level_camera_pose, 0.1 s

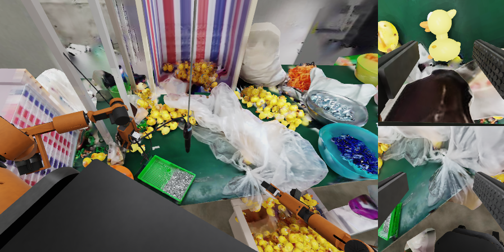R 324 691 287, -15 68 72, 77 53 -35, 72. L -285 782 570, -4 99 14, -39 12 -91, 61. Base. Head 29 48. Camera 865, 1 75 67, 100 -1 0
R581673322485568572577553465072 L429696392496599514461512409061 B500500500 E500500

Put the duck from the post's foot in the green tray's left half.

R581673322486568572578553466072 L430701393496599513470512405061
